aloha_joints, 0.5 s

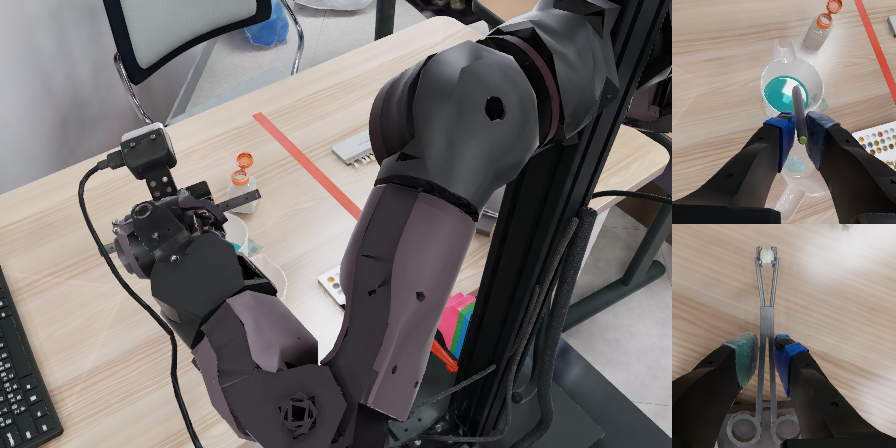R joints 8 33 -28 87 35 1 -43, 293 -179 57, 40 16 -90, 37 -93 0, 9. L joints 40 -54 -39 110 -72 -23 41, 254 272 225, 67 -35 -65, -30 -93 20, 6. Camera -241 428 748, 55 -39 -74, -58 -81 0
[0.706, -0.936, -0.672, 1.915, -1.252, -0.396, 0.717, 0.06, 0.134, 0.583, -0.484, 1.526, 0.613, 0.013, -0.755, 0.10]

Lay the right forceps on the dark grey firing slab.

[0.682, -0.911, -0.667, 1.914, -1.240, -0.407, 0.733, 0.00, -0.170, 0.782, -0.412, 1.586, 0.628, 0.157, -0.418, 0.00]
